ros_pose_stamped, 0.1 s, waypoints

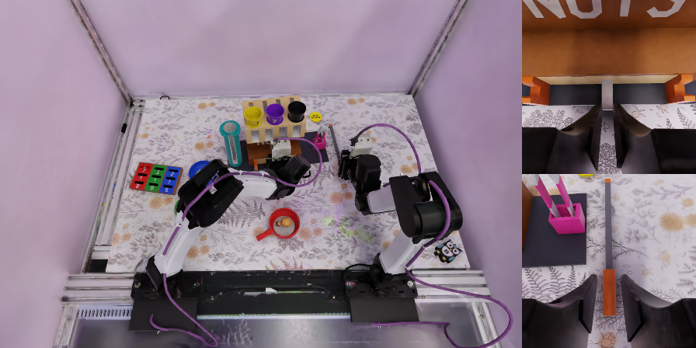R 399 -253 63, 93 10 -35, 9 -100 -3, 29. L 400 -21 19, 86 11 -50, 13 -99 -1, 11. Camera -180 15 967, 50 2 -86, 0 -100 -2
right_pose: {position: {x: 0.3985, y: -0.2529, z: 0.0628}, orientation: {x: -0.820, y: -0.030, z: -0.570, w: 0.038}}
right_gripper: {position: 0.0292}
left_pose: {position: {x: 0.4002, y: -0.0214, z: 0.0195}, orientation: {x: -0.863, y: -0.053, z: -0.501, w: 0.034}}
left_gripper: {position: 0.0110}

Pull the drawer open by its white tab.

right_pose: {position: {x: 0.3983, y: -0.2529, z: 0.0624}, orientation: {x: -0.820, y: -0.030, z: -0.571, w: 0.039}}
right_gripper: {position: 0.0295}
left_pose: {position: {x: 0.3552, y: -0.0214, z: 0.0245}, orientation: {x: -0.857, y: -0.057, z: -0.511, w: 0.034}}
left_gripper: {position: 0.0000}
